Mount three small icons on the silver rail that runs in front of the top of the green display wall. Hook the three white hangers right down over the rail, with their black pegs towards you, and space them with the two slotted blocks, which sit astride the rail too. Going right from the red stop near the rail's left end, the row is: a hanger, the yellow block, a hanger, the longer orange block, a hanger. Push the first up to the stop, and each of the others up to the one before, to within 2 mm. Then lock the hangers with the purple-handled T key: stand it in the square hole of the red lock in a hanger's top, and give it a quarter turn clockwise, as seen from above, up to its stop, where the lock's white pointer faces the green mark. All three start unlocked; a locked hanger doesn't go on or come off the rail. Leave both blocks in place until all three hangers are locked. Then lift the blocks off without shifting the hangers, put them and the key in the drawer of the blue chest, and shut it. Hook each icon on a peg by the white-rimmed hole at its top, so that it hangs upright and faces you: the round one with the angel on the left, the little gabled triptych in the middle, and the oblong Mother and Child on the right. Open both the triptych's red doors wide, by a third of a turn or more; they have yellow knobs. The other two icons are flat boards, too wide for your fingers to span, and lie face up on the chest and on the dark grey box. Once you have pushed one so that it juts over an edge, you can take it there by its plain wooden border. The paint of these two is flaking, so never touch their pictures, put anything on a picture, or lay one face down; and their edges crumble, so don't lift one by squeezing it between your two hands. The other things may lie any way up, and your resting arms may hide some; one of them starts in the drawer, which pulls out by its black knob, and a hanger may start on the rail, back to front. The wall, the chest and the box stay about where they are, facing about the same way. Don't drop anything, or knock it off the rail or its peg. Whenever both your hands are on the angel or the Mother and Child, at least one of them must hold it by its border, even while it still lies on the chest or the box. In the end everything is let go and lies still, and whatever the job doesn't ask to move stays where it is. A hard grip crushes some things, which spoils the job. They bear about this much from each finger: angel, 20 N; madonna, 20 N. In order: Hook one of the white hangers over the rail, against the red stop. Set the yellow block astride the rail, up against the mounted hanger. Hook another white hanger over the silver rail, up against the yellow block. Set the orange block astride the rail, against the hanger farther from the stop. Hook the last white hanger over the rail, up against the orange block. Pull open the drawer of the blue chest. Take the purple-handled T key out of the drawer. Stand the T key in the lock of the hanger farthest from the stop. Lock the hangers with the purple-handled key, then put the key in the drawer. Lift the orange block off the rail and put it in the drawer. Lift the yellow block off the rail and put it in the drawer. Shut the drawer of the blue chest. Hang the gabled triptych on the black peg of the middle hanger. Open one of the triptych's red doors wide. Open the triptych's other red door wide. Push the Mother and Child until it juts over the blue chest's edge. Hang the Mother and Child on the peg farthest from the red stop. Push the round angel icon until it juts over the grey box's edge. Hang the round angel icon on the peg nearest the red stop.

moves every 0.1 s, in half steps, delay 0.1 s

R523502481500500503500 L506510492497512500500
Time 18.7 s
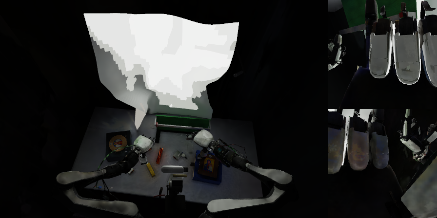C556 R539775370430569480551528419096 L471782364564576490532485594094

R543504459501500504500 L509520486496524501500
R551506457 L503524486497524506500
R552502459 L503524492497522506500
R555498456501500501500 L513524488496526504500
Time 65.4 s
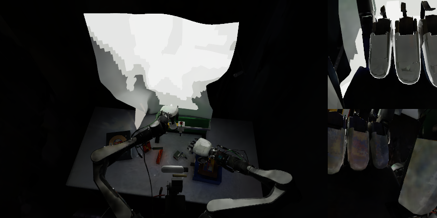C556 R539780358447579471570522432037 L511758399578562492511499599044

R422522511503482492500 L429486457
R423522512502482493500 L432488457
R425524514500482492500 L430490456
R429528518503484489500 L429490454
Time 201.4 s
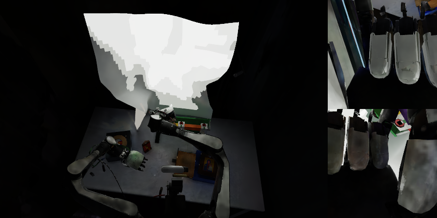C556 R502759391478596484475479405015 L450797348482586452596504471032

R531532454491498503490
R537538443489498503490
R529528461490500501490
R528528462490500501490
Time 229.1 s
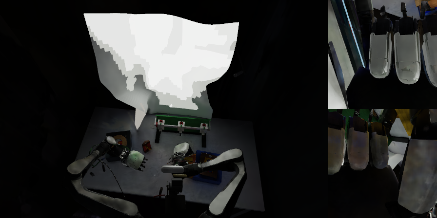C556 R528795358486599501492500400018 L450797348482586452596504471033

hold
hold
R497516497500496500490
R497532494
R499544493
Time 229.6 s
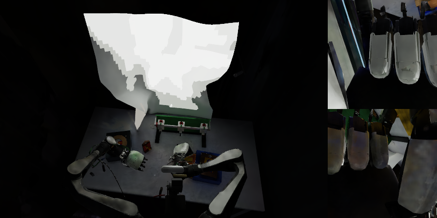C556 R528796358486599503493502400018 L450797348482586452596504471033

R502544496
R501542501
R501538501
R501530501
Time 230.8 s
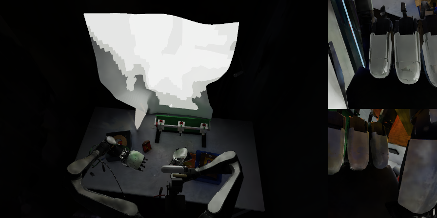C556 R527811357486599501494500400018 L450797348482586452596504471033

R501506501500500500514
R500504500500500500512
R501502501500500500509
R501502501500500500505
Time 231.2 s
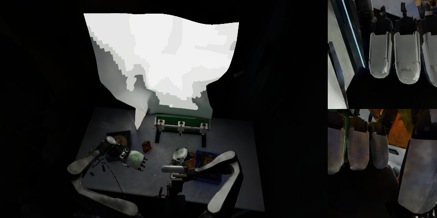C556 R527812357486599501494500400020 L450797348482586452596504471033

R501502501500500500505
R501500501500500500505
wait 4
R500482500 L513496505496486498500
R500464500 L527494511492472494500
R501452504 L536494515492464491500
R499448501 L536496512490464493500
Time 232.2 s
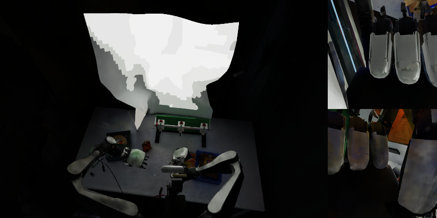C556 R527809357487599500494500400020 L453796349491584447599500483033

R517442495 L535496508489466494500
R536438491 L534498506490468496500
R538450494 L524500505494478497500
R547456494 L525500503494478497500
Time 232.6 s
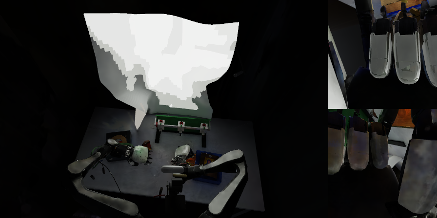C556 R531799357486599501494500400020 L461796351507581442600495506033

R557454493 L531500504492472494500
R550462494 L527500502493476496500
R528478498 L530502502492476497500
R509492497 L538502505490468496500
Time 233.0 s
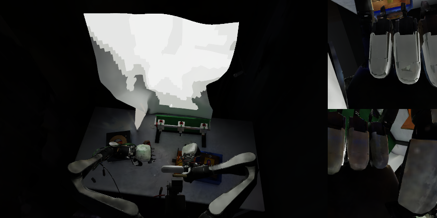C556 R540792356487599502493501400020 L466795353520578440597492523033

R499498496 L545504507490464493500
L547508503489464494500
L548510501487464493500
L551510501487466493500
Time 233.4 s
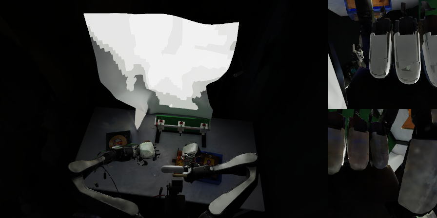C556 R540791356486599501494500400020 L473796355536574443589490544033

L552512497485466493500
L552514497486466491500
L550516497486466491500
L551516496483466491500
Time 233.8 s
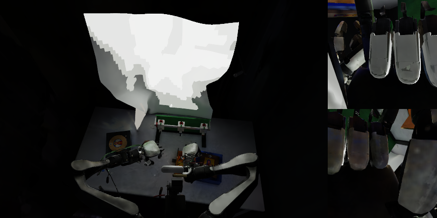C556 R540791356486599501494500400021 L482797358555568452573489568033

L551518496483466491500
L551518496483466488500
L550520497483466488500
L547520500485466487500
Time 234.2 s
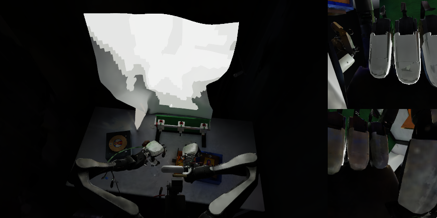C556 R540791356486599501494500400021 L490801360569562463553491584033

L535512497490480490500
L530512496490482493500
L525516503492480494500
L527514505492480491500
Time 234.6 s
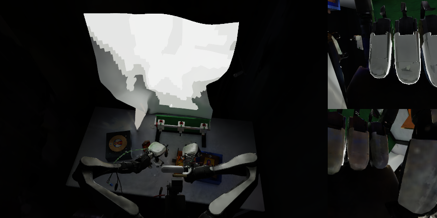C556 R540791356486599501494500400021 L495804361578556472537495593033

L520510500494488494500
L514508500497490497500
L511508506497488497500
L514510506496486496500
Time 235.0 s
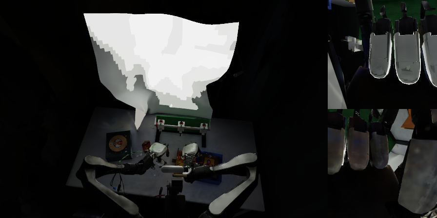C556 R540791356486599501494500400021 L498806362582553478528497596033

L515512505496488496500
L513512505496488496500
L510508504497490497500
L506504503
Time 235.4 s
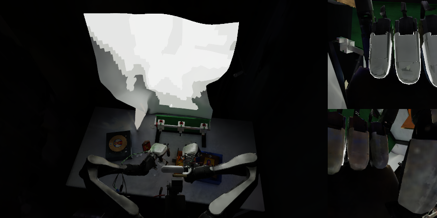C556 R540791356486599501494500400021 L500807363585550484519499598033

L503502500
hold
hold
R527486496 L510506499
R552474494 L520510498
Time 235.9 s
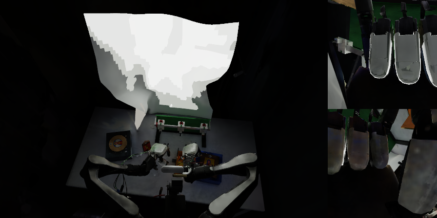C556 R540791356486599501494500400021 L500808364585550485518499598033

R560472493 L523510495
R562470493 L526512492
R561470492 L524512496
R557470493 L523512495
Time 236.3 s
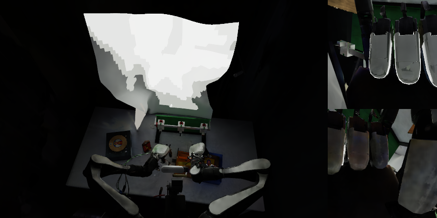C556 R550786354486599501495500400021 L503810363585550485518499598033

R538480497 L516506496
R530484496 L511504497
R526486495 L510504499
R528486495 L511504500
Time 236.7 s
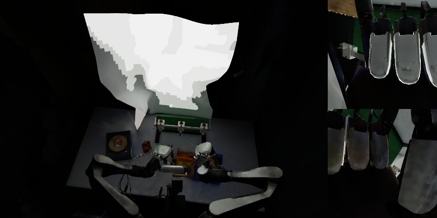C556 R557782353486599501494500400021 L506811362585550485518499598033

R526488498 L510504499
R518490496 L508504500
R514492498 L506504500
R514492498 L506502500
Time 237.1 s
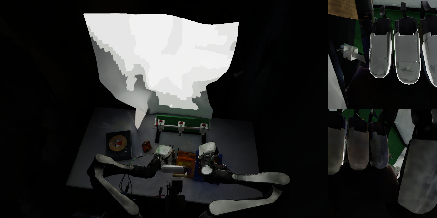C556 R562780353486599501494500400021 L508812362585550485518499598033

R514492498 L507502499
R516492499 L507502499
R510496499 L506502500
R504498499 L503500500500502500466
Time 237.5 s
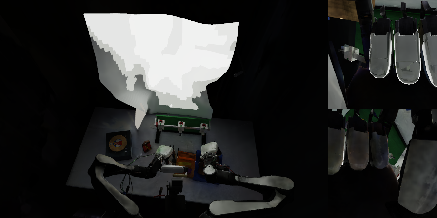C556 R565779352486599501494500400021 L509813362585550485518499598033

L500500500500500500466
L499500501500500500479
L500500500500500500487
L500500500500500500487
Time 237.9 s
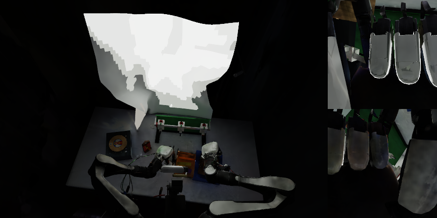C556 R565778352486599501494500400021 L509813362585550485518499598016

L500500500500500500487
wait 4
L530500494
L558500489
L553500489
L558500489
L568500488
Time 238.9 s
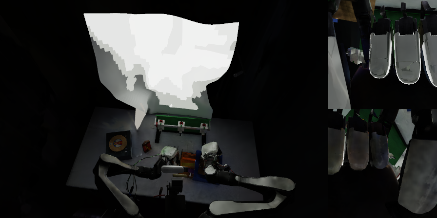C556 R565778352486599501494500400021 L516813361585551485518499598016

L554500490
L551500490
L553500489
L555500489
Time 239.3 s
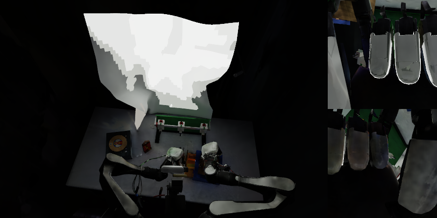C556 R565778352486599501494500400021 L525813359585550485518499598016

L537500492
L530500494
L527502494
L528502495
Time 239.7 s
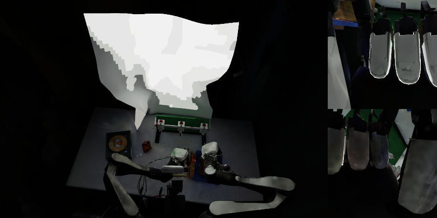C556 R565779352486599501494500400021 L531813358585550485518499598016

L524500496
L521500496
L518502496
L518502496
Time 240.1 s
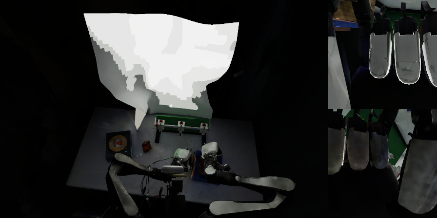C556 R565779352486599501494500400021 L536813357585550485518499598016

L518502496
L511500497
L507502499
L504502499
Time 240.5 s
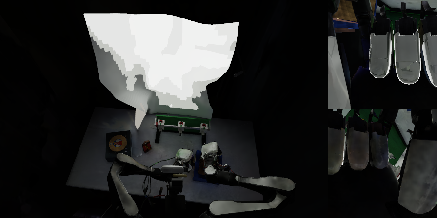C556 R565779352486599501494500400021 L538813357585550485518499598016

hold
L504502499
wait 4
L504502499500500500518
L503502500500500500518
L504502499500502500514
L501500499500502500509
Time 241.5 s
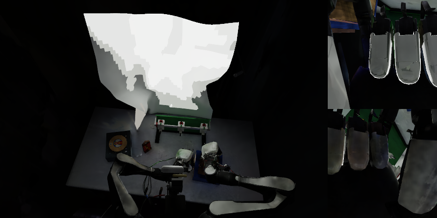C556 R565779352486599501494500400021 L538813357585550485518499598020

L500500500500500500506
L500500500500500500505
L500500500500500500505
L500500500500500500505
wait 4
L479488504
L459476509
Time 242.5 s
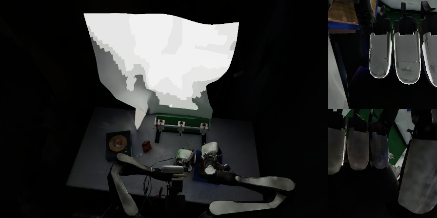C556 R565779352486599501494500400021 L538813356585550484518499598024

L455470507504508496500
L460468508509516492500
L471470487512528489500
L475474471512534492500
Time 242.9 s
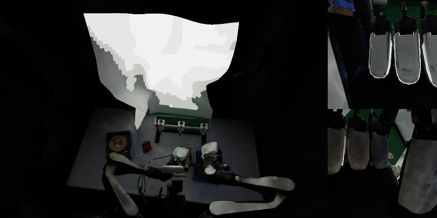C556 R565779352486599501494500400021 L534806357586546479527494596025

L476476454510538496540
L476476448509538497540
L473478440508540500533
L469480436507540504520
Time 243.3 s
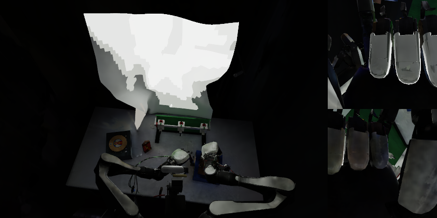C556 R565779352486599501494500400021 L531801347581543460550486585050

L476490460504524504513
L474492461504522507509
L472492447505528509506
L476494457504522507505
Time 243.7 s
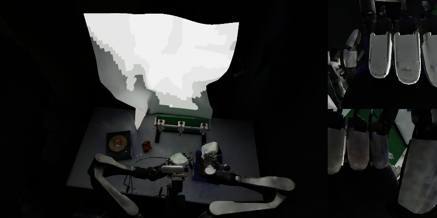C556 R565779352486599501494500400021 L528799339572546447565485575061

L471496455505524509505
L463496444507530513500
L468498458505522511500
L463500458505522514500
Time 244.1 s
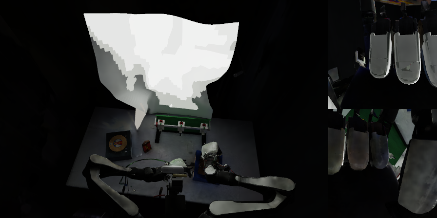C556 R565779352486599501494500400021 L523797327556552436580487559063

L454502452508526517500
L463504467508520514500
L458506468510520516500
L449508461509524521500
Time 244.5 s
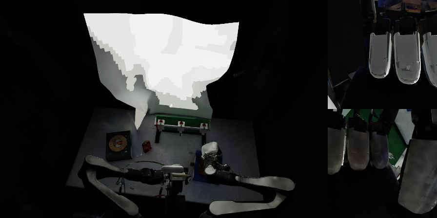C556 R565779352486599501494500400021 L516798320540560431589492545063

L460506472507516516500
L455508482511516517500
L442512480515520524500
L430514484522522532500
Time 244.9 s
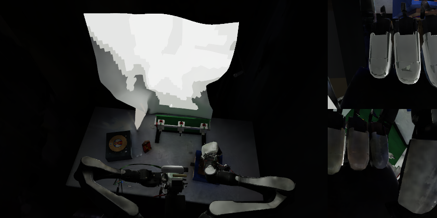C556 R565779352486599501494500400021 L509799315526567430594499534063

L430514490522520532500
L431510503523516530500
L432510512523512530500
L433508525526508530500
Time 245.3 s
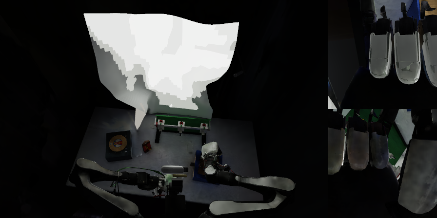C556 R565779352486599501494500400021 L495803313498581441596517521063

L436506534530508529500
L439500547535508528500
L444496551533504526500
L449492557533500523500
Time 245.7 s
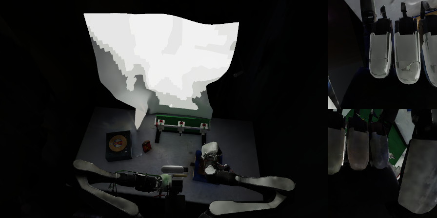C556 R565779352486599501494500400021 L483804320479589459593531521063

L452490560535498522500
L468492539522500515500
L472490540522498512500
L472488552528496512500
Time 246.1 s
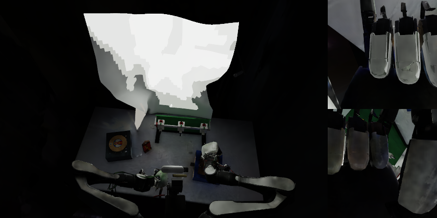C556 R565779352486599501494500400021 L476802331469592477588537529063

L475488546524498510500
L478488546524498510500
L476484556529496511500
L479486548525496509500
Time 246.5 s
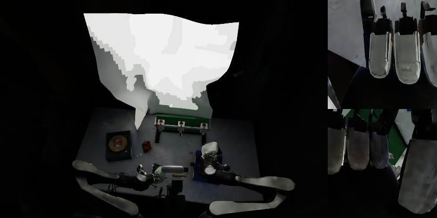C556 R565779352486599501494500400021 L471799340463593493585537537063

L485486548524496508500
L486482558528496506500
L489486549524496505500
L489486549527496505500
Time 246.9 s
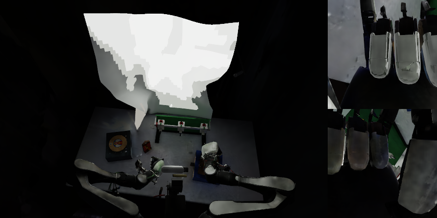C556 R565779352486599501494500400021 L468796350459591508583533545063

L492484558531496504500
L493488545524498505500
L496492548525496503500
L499490557531496501500
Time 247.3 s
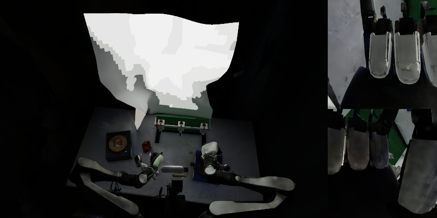C556 R565779352486599501494500400021 L466792361456586525580525554063

L499494542524498502500
L501500535523500501500
L506502536523500498500
L506504536523500501500
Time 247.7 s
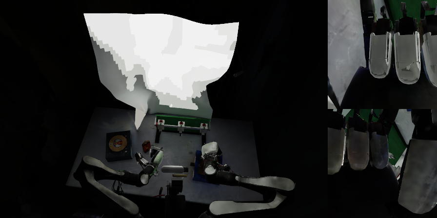C556 R565779352486599501494500400021 L467790370456581540580515558063

L502506523514498500500
L505510517513500499500
L507510516513502499500
L505512514511502500500
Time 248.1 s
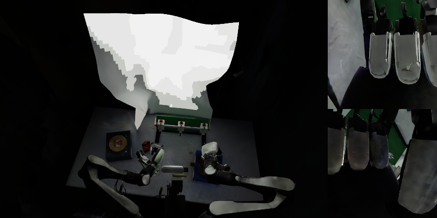C556 R565779352486599501494500400021 L468791375457576549580507560063

L505512511510500499500
L505510511510500499500
L507510513510500499500
L505510511510502499500
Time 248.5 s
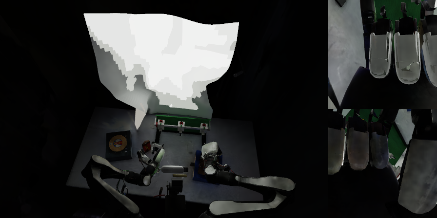C556 R565779352486599501494500400021 L468792377457572554580503560063

L504506507
L501504501
hold
hold
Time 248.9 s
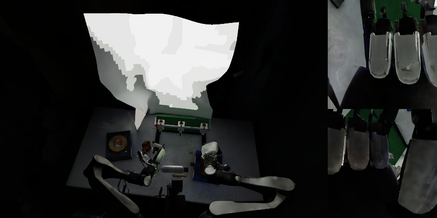C556 R565779352486599501494500400021 L469793379458570558581500559063

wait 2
L491512508
L487522515
L484524518
L488516511
L494512508
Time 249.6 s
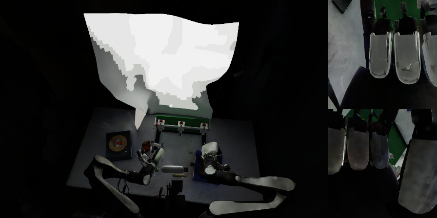C556 R565779352486599501494500400021 L467796381458570558580499559063

L494512508
L493514510
L491514508
L493512507
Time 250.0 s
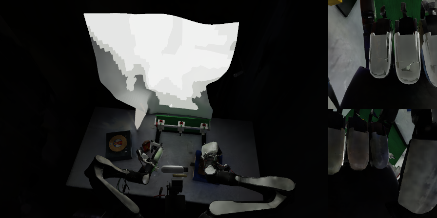C556 R565779352486599501494500400021 L466798383458570558581499559063

L494512508
L496510507
L497506503499500501460
L500502500499500501460
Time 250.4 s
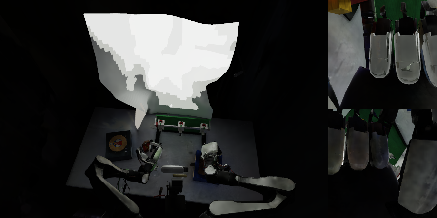C556 R565779352486599501494500400021 L465800384458570558581499559059

L501502499500500500460
L500502500500500500460
L501502499500500500460
L500500500500500500460
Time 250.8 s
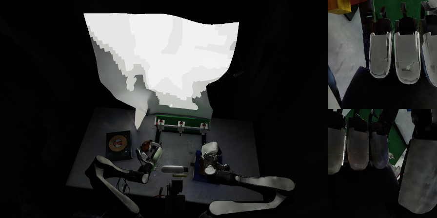C556 R565779352486599501494500400021 L465800384458570558581499559052

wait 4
L500478500
L500456500
L500452494490500512490
L497450494485500525490
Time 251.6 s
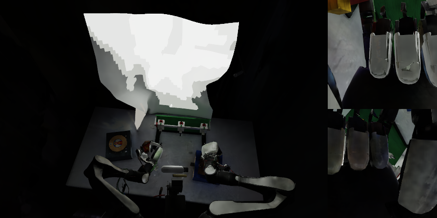C556 R565779352486599501494500400021 L465798383456571556581503559052

L507466487477506525490
L519476482477512522490
L530486477476516518490
L536492474476520515490
